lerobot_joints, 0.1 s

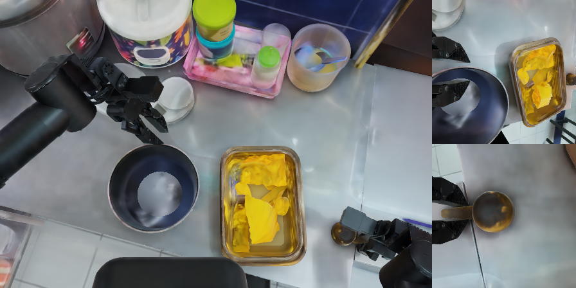R joints 29 -49 -1 -105 30 30 62, 218 -456 13, 0 0 -100, 93 -38 0, 20. L joints -52 42 -60 -89 4 25 -82, 430 118 196, -24 -46 -85, -96 24 15, 29. Camera 141 -48 1115, 29 2 -96, 8 -100 0
{"right_j1.pos": 28.9, "right_j2.pos": -49.1, "right_j3.pos": -0.5, "right_j4.pos": -104.8, "right_j5.pos": 30.3, "right_j6.pos": 29.6, "right_j7.pos": 62.2, "right_grip.pos": 20, "left_j1.pos": -52.2, "left_j2.pos": 41.8, "left_j3.pos": -59.5, "left_j4.pos": -89.4, "left_j5.pos": 3.8, "left_j6.pos": 25.4, "left_j7.pos": -81.6, "left_grip.pos": 28}

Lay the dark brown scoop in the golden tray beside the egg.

{"right_j1.pos": 29.4, "right_j2.pos": -49.2, "right_j3.pos": -1.0, "right_j4.pos": -105.5, "right_j5.pos": 30.4, "right_j6.pos": 29.9, "right_j7.pos": 62.4, "right_grip.pos": 14, "left_j1.pos": -52.2, "left_j2.pos": 41.8, "left_j3.pos": -59.5, "left_j4.pos": -89.4, "left_j5.pos": 3.8, "left_j6.pos": 25.4, "left_j7.pos": -81.6, "left_grip.pos": 29}
